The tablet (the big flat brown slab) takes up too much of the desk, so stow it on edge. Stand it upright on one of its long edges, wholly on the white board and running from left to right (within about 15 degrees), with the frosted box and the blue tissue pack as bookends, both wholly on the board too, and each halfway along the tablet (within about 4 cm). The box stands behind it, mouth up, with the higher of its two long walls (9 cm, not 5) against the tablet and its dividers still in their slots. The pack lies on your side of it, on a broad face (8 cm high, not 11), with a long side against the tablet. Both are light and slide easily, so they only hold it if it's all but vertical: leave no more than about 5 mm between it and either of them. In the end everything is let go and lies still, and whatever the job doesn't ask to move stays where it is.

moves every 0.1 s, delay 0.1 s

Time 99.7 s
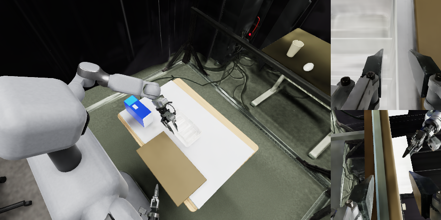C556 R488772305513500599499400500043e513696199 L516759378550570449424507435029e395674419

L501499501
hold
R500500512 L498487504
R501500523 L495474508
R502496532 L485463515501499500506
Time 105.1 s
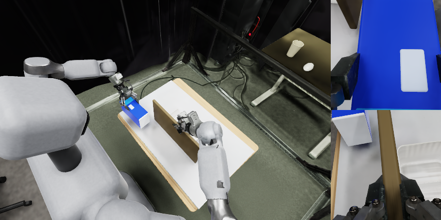C556 R511728377456572553577500564016e543682245 L452747413552570451429503429071e345656407

R500495503
R500496502
R500497501
hold
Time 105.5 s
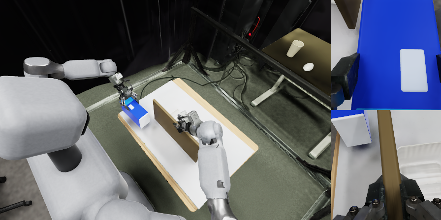C556 R511727378456572553577499564016e543682246 L452747413552570451429503429071e345656407

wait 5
R499503506 L503499493503501496490
R498506512 L506499485507501493490
R498509514 L507499472510502490490
R500510511e503494511 L508499464512502487490
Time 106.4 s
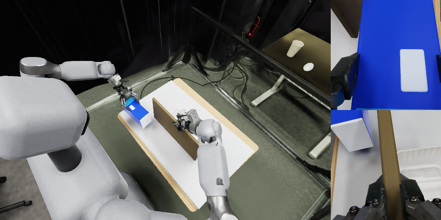C556 R510728381456572554576499564016e543682248 L454746411558569457430514430071e341654404

R503511506e504491506 L508499459512503486490
R504511502 L508500457512503487490
R504510500 L510501458511503486490
R502508501 L510502458511503486490
